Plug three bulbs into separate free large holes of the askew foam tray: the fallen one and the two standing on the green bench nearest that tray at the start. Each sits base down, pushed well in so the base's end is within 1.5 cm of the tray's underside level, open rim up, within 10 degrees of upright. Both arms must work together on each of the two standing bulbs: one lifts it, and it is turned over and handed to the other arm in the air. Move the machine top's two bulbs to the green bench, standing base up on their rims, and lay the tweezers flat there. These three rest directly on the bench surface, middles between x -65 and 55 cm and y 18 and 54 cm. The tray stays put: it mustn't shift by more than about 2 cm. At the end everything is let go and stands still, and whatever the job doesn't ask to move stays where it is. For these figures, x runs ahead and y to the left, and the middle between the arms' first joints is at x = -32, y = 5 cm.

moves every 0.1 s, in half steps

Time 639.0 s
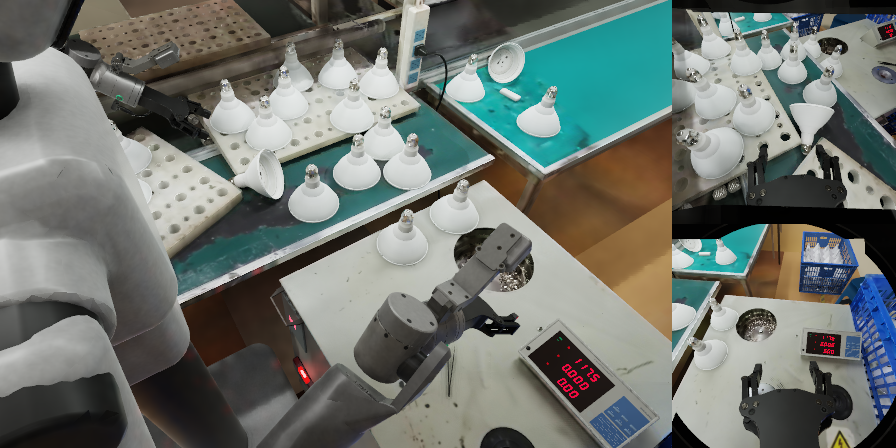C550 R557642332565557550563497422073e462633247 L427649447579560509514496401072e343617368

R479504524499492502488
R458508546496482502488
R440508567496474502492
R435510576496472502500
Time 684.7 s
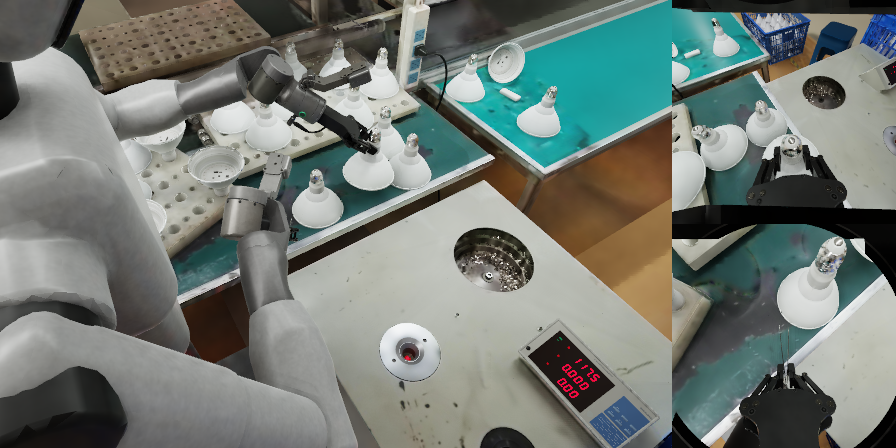C550 R469679393509585551599498485008e491628283 L517654437581559500504495400032e388622418

R431512547 L420538584509506489490
R439518537498498506493e484496555 L427546577508504491490
R456528523e499490541 L449548554505502494490
R480528517 L463552540503500497490
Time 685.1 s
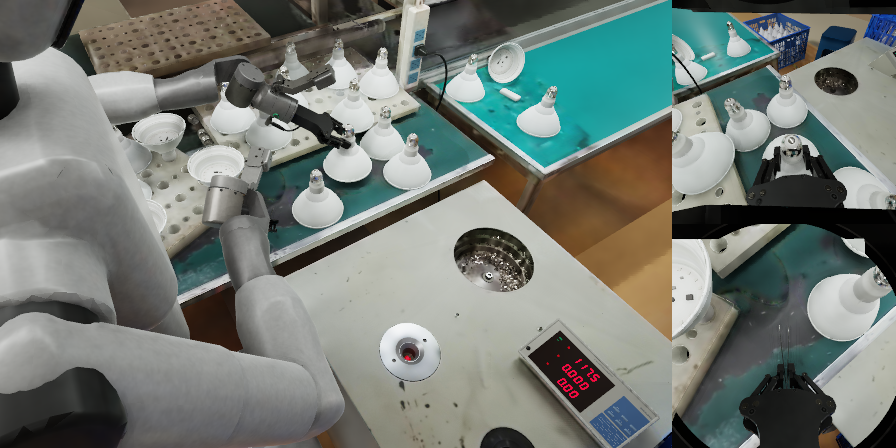C550 R459682399506586551599501486008e488627292 L506662449584554500500499400032e376616421

R491528508 L483540517
R495524503 L491536508
R500514500 L498518499
R498504499e508494506 L500506500
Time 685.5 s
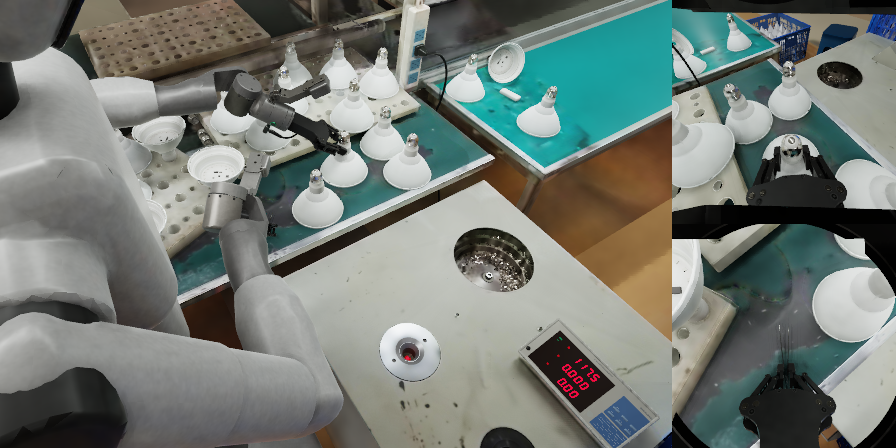C550 R458687400506586550599501487008e487627294 L504668452585553500500499400032e375617420

Re508494506
hold
hold
hold
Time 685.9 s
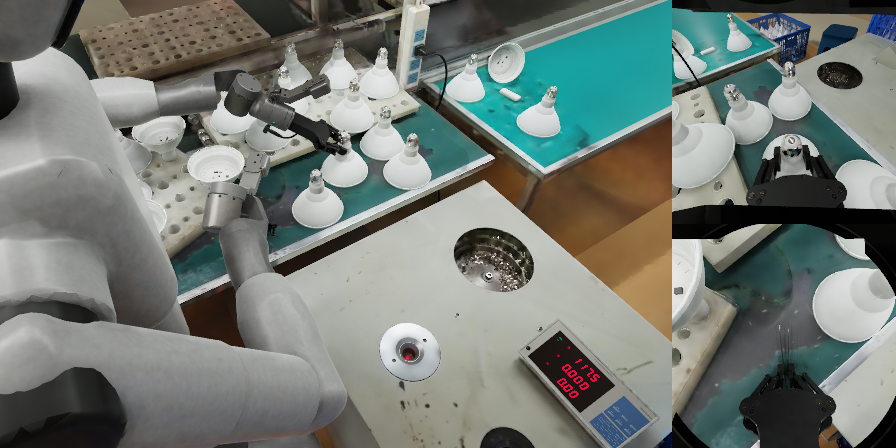C550 R458687400506586551599501487008e488627294 L504668452585553500500499400032e375617420

R500502500500500500521 L500498500500500500528
R500500500500500500521 L500498500500500500528
R504470495500500500516 L484472500500500500524
R506442490 L469444500500500500507
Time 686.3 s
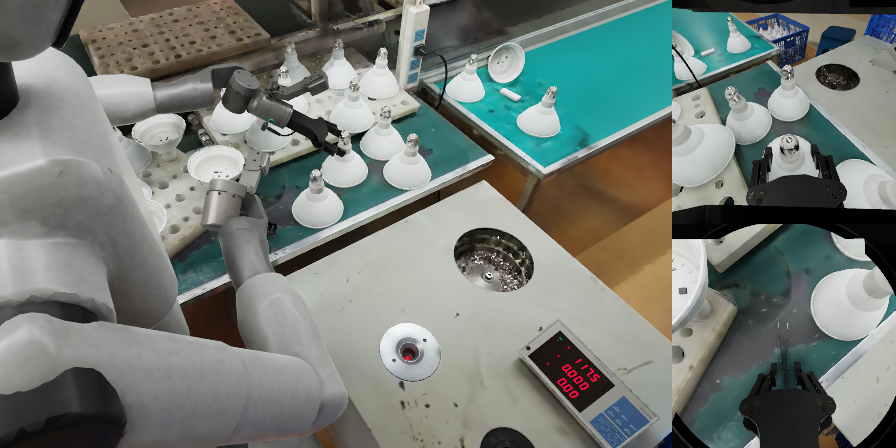C550 R459683399507586550599500487027e489626294 L502664451585553499500499400058e373615420

R506424492 L461430503
R506422490e523484504 L459430502
R504440493e532476509 L467448501
R511456499 L475466502
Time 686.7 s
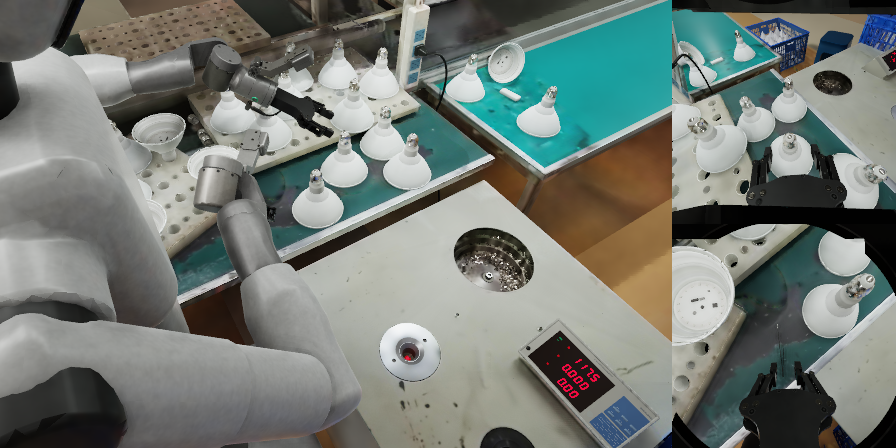C550 R460670397506586550599501487027e493624294 L495652451585552500500499400059e365609422

R506480500 L486486501
R502492501e509492505 L496496502e497504495
Re508492506 Le500508494
hold
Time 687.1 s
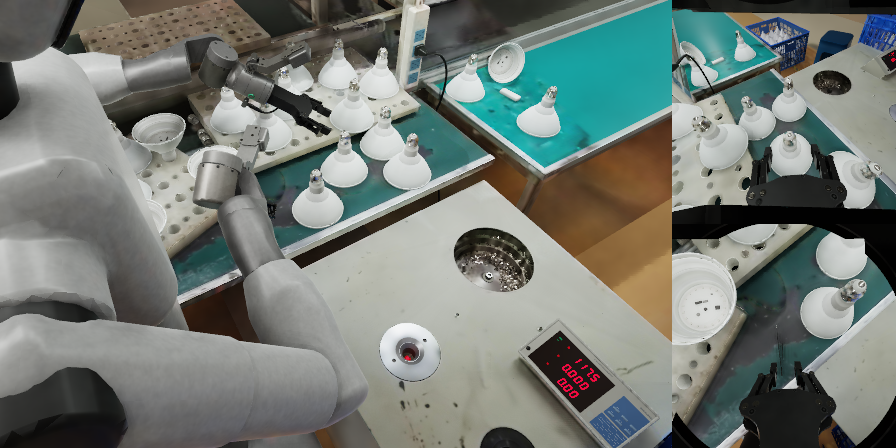C550 R460668397506586551599501487027e494623294 L494651452585553500500499400059e364609421

hold
hold
hold
hold
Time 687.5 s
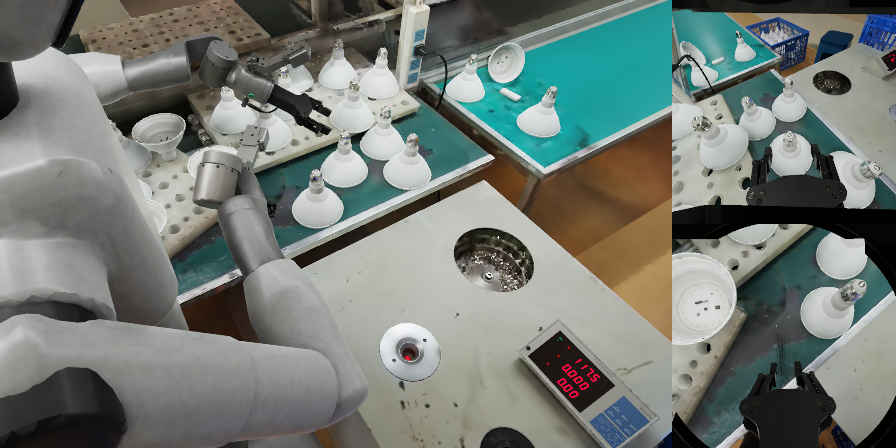C550 R460668397506586551599501487027e494622294 L494650452585553500500499400059e364609421

hold
hold
hold
hold
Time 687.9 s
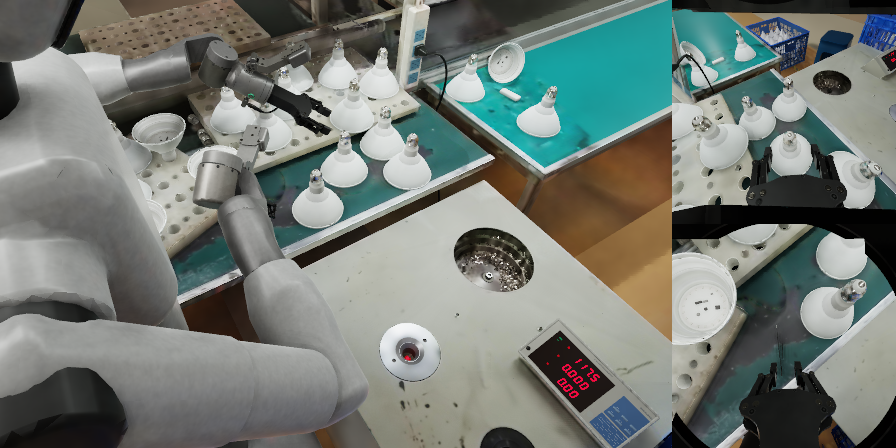C550 R460668397506586551599501487027e494622294 L494650452585553500500499400059e364609421

hold
hold
hold
hold
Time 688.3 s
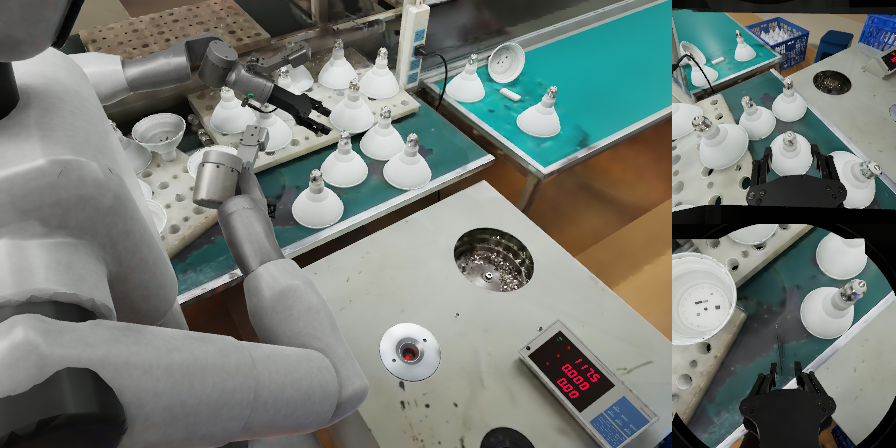C550 R460668397506586551599501487027e494622294 L494651452585553500500499400059e364609421

done
